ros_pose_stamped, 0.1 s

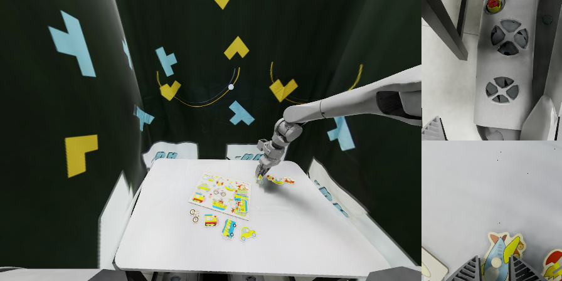R 431 -271 46, 19 8 -98, 35 -94 0, 29. L -117 216 -151, 24 -1 -97, 12 -99 4, 119. Base. Camera -118 24 598, 86 -1 -51, -1 -100 1
right_pose: {position: {x: 0.4311, y: -0.2712, z: 0.0461}, orientation: {x: -0.979, y: -0.176, z: -0.102, w: 0.020}}
right_gripper: {position: 0.0289}
left_pose: {position: {x: -0.1168, y: 0.2156, z: -0.1512}, orientation: {x: 0.991, y: 0.062, z: 0.121, w: 0.014}}
left_gripper: {position: 0.1187}
base: {forward: 0.0000, left: 0.0000, turn_left: 0.000}

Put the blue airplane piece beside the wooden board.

right_pose: {position: {x: 0.4326, y: -0.2714, z: 0.0444}, orientation: {x: -0.979, y: -0.176, z: -0.104, w: 0.020}}
right_gripper: {position: 0.0298}
left_pose: {position: {x: -0.1167, y: 0.2155, z: -0.1511}, orientation: {x: 0.991, y: 0.062, z: 0.121, w: 0.014}}
left_gripper: {position: 0.1193}
base: {forward: -0.0001, left: -0.0001, turn_left: 0.000}
